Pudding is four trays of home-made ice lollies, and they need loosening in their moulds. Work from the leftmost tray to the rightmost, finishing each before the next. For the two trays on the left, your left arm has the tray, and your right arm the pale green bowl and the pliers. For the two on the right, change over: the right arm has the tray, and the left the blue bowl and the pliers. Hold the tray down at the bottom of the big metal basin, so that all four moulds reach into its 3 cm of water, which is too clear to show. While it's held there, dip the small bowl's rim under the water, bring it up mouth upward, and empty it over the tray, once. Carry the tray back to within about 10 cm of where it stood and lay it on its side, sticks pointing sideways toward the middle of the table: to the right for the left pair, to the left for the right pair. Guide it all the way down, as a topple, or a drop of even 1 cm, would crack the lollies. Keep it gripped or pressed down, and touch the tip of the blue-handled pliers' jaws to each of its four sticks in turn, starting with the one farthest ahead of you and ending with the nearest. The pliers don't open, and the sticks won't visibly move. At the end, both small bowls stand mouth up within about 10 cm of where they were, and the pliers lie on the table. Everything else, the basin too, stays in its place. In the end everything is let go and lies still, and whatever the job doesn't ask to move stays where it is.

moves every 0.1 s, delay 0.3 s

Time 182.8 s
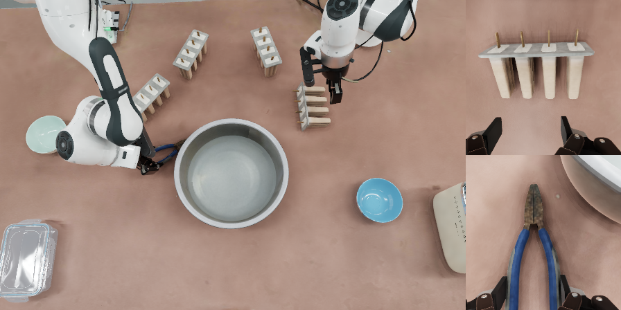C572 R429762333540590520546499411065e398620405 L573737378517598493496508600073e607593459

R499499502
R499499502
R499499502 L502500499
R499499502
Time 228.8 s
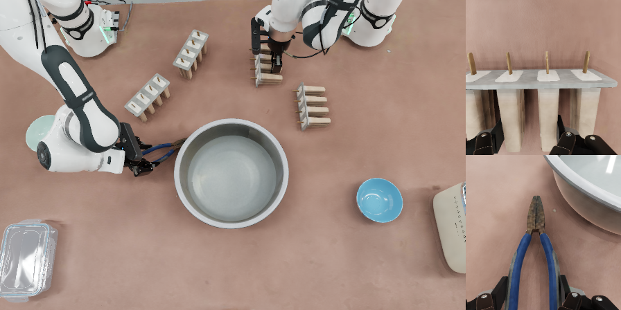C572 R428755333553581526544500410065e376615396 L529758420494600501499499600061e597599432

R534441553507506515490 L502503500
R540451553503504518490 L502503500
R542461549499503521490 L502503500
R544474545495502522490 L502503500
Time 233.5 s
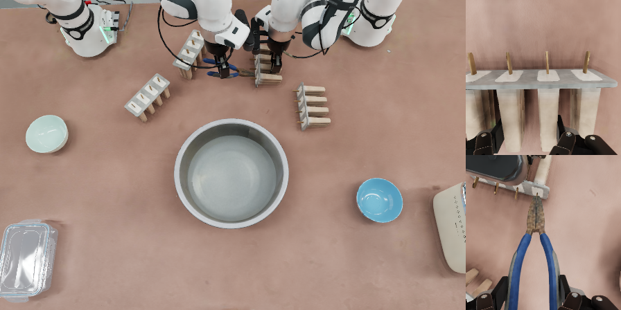C572 R483728395500600500529500404065e388600433 L529758420494600501499499600061e597599432

R509515501 L503503500
R507513502 L503503500
R506511503 L503503500
R504511504 L503503500
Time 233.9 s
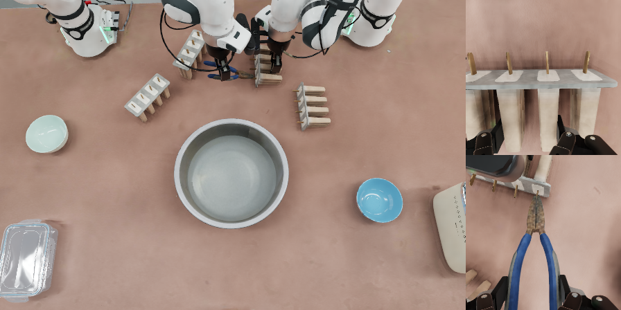C572 R483731395498600501529501404065e390601432 L529758420494600501499499600061e597599432

R502511505 L503503500
R501511505 L503503500
R501511505 L503503500
R501510505 L503503500
R502509505 L503503500
R503508504 L503503500
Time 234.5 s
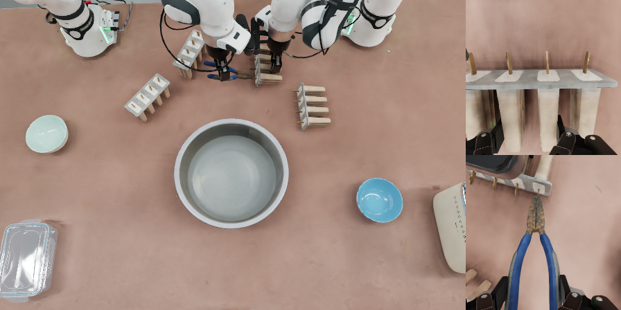C572 R482731396498600501529502404065e390602432 L529758420494600501499499600061e597599432

R503508504 L503503500
R503508504 L503503500
R502507504 L503503500
R502506503 L503503500
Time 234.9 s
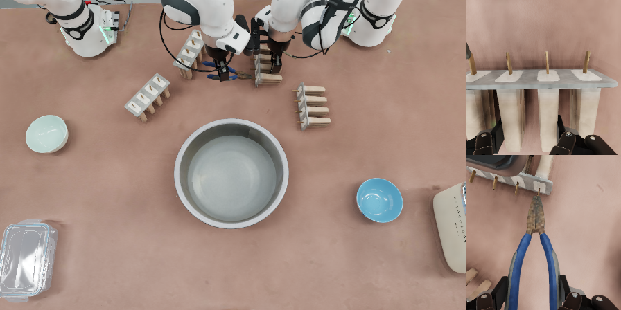C572 R482732396498600501529502404065e390602432 L529758420494600501499499600061e597599432

R501504502 L503503500
R500503500 L503503500
R500502500 L503503500
R500502499 L503503500
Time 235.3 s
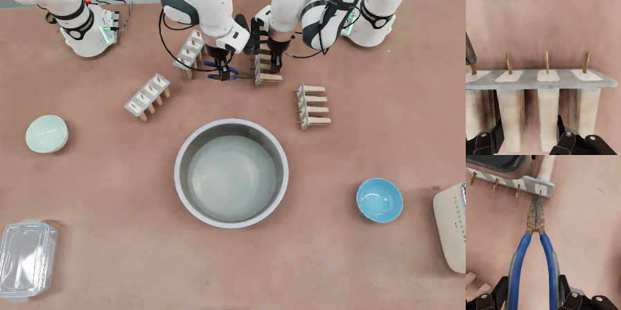C572 R483733397500600500530500405065e390602432 L529758420494600501499499600061e597599432

R500502499 L503503500
R500502499 L503503500
R500502499 L503503500
R500502500 L503503500
L503503500
L503503500
L503503500
L503503500
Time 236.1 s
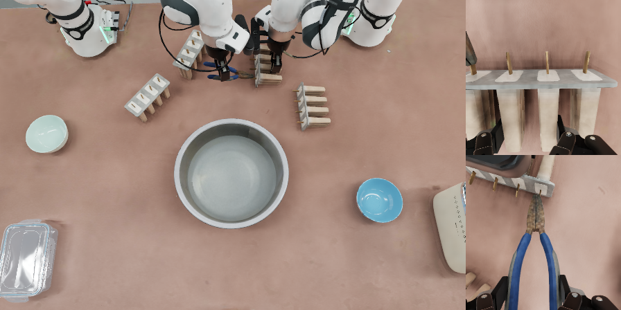C572 R483733397499600500530500404065e390602432 L529758420494600501499499600061e597599432

L503503500
L503503500
L503503500
L503503500
L503503500
L503503500
R502498500 L503503500
R501495500 L503503500
R501490503 L503503500
R500486505 L503503500
R500483513 L503503500
R498480519 L503503500
R496482524 L503503500
R493484527 L503503500
R491489523 L503503500
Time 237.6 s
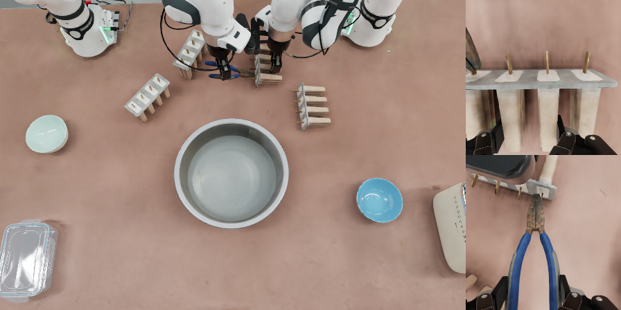C572 R484733398500600501530501405065e391602433 L529758420494600501499499600061e597599432

R488493518 L503503500
R488497511 L503503500
R489499506 L503503500
R491499503 L503503500
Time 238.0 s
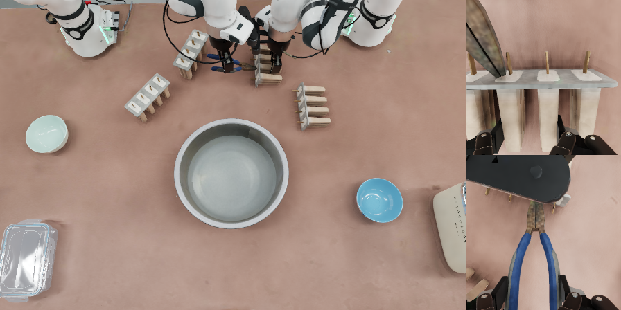C572 R485733405499600501530501405065e391602434 L529758420494600501499499600061e597599432

R492500503 L503503500
R492500503 L503503500
R492500503 L503503500
R492500503 L503503500
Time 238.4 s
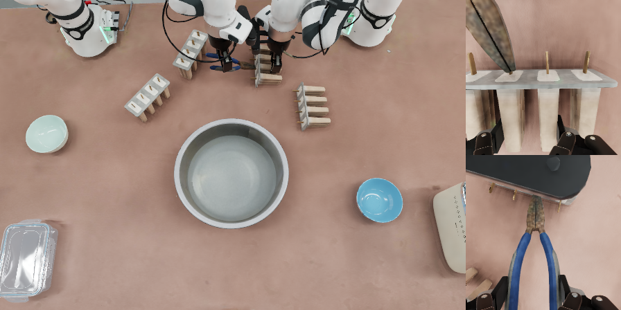C572 R484734406499600501530502405065e391601435 L529758420494600501499499600061e597599432

R492499502 L503503500
R492499502 L503503500
R493499502 L503503500
R493499502 L503503500
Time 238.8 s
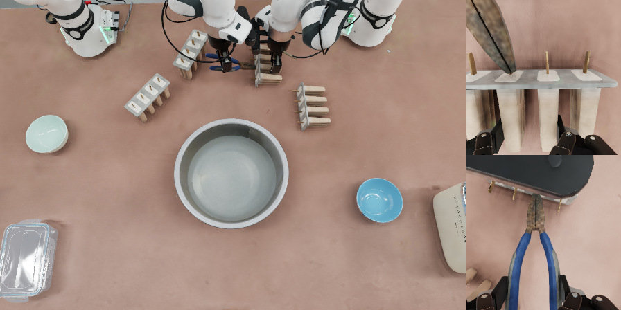C572 R484735406499600501530502405065e391601435 L529758420494600501499499600061e597599432

R493498502 L503503500
R493497502 L503503500
R494496501 L503503500
R495495500 L503503500
R498494498 L503503500
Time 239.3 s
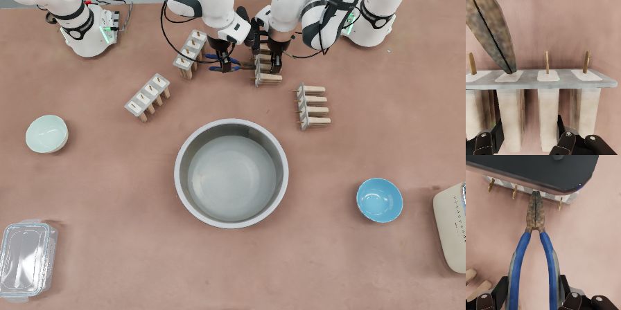C572 R483736406499600501529501404065e391601435 L529758420494600501499499600061e597599432

R501493497 L503503500
R503495497 L503503500
R502497498 L503503500
L503503500
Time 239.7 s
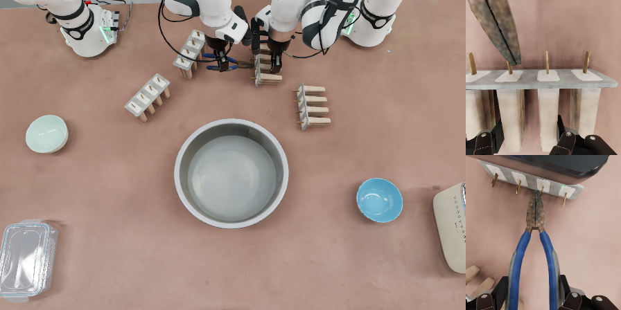C572 R482735407499600501529502404065e390601435 L529758420494600501499499600061e597599432

L503503500
L503503500
L503503500
L503503500
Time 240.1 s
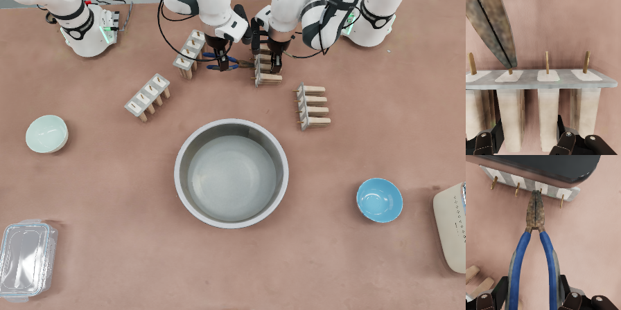C572 R482734407500600501529501404065e389600435 L529758420494600501499499600061e597599432

L503503500
R501499499 L503503500
R501497500 L503503500
R501493503 L503503500
R500489506 L503503501
R499487514 L503503500
R498486520 L503503500
R497490524 L503503501
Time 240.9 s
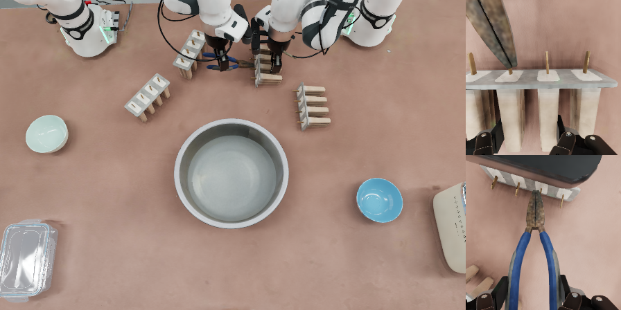C572 R482734407500600501530501405065e389600436 L529758420494600501499499600061e597599432

R495496526 L503503500
R494502521 L503503500
R494506516 L503503500
R496508509 L503503500
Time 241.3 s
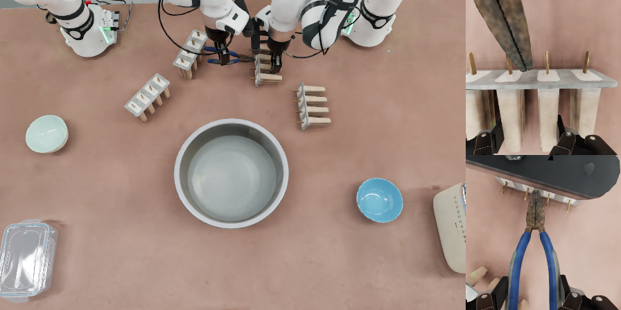C572 R482731412500600501530501405065e387599437 L529758420494600501499499600061e597599432

R499510505 L503503500
R501510503 L503503500
R503510502 L503503500
R504510502 L503503500
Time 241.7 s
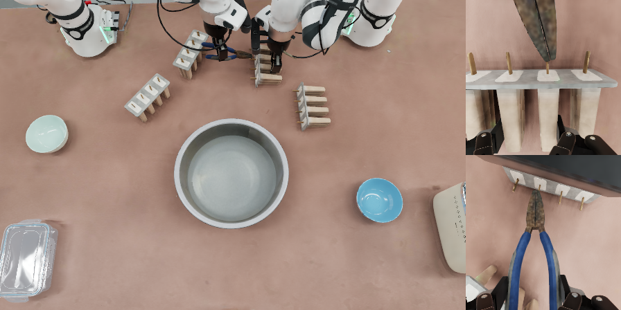C572 R480733416498600501530501405065e387599438 L529758420494600501499499600061e597599432

R505509502 L503503500
R505508502 L503503500
R506507502 L503503500
R506507501 L503503500
